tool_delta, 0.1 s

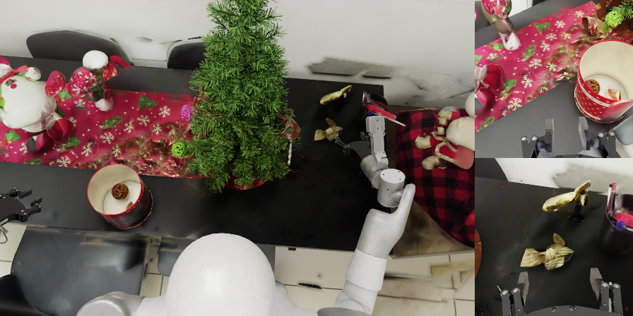R 366 1140 518, -16 57 80, 98 0 19, 71. L -507 1023 296, 43 60 67, 83 1 -55, 29. Camera 1299, 2 93 37, 100 -2 0

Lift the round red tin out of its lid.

L505505512499500501499
